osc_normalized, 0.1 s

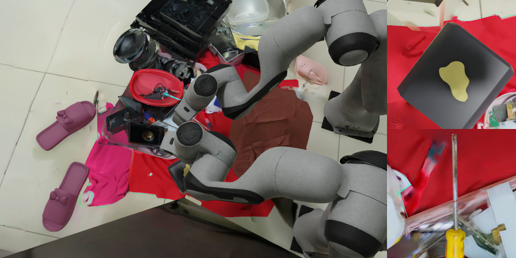R 572 -29 130, 20 -8 -98, 36 93 -1, 24. L 502 179 211, 0 0 -100, 100 -1 0, 49. Camera 401 431 1376, 10 -29 -95, -94 -33 0

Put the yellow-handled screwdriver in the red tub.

[-0.093, 0.036, -0.098, -0.014, -0.041, 0.011, 0.33, 0.000, 0.000, 0.000, 0.000, 0.000, 0.000, -0.25]
